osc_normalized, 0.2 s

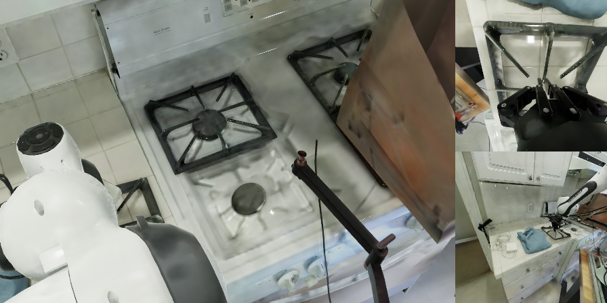R 236 432 46, 1 -1 -100, 51 86 0, 9. Camera 19 -39 1013, 46 31 -83, 56 -83 0

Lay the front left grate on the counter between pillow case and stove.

[-0.002, -0.002, -0.031, 0.000, 0.000, 0.000, 1.00]
